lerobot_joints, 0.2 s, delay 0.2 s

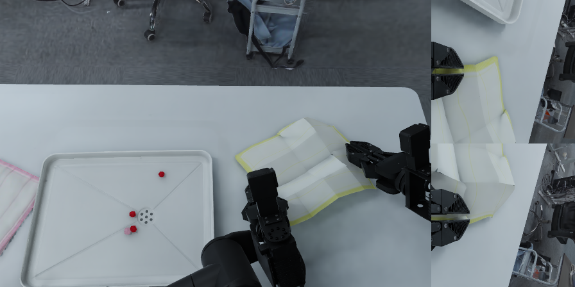R joints -7 -59 23 -95 -51 21 10, 543 -325 28, 72 37 -59, 45 -89 0, 9. L joints -23 2 -65 -91 61 7 80, 444 -93 25, 75 7 -65, 22 -97 15, 9. Camera 152 -3 784, 47 0 -88, 0 -100 0
{"right_j1.pos": -6.5, "right_j2.pos": -58.5, "right_j3.pos": 22.8, "right_j4.pos": -95.5, "right_j5.pos": -50.6, "right_j6.pos": 20.7, "right_j7.pos": 9.7, "right_grip.pos": 9, "left_j1.pos": -22.9, "left_j2.pos": 2.2, "left_j3.pos": -65.5, "left_j4.pos": -91.3, "left_j5.pos": 60.8, "left_j6.pos": 6.9, "left_j7.pos": 80.3, "left_grip.pos": 8}

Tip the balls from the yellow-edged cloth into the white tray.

{"right_j1.pos": -6.5, "right_j2.pos": -58.6, "right_j3.pos": 22.9, "right_j4.pos": -95.3, "right_j5.pos": -50.3, "right_j6.pos": 20.5, "right_j7.pos": 10.2, "right_grip.pos": 33, "left_j1.pos": -23.0, "left_j2.pos": 2.2, "left_j3.pos": -65.7, "left_j4.pos": -91.3, "left_j5.pos": 60.9, "left_j6.pos": 6.8, "left_j7.pos": 80.4, "left_grip.pos": 33}
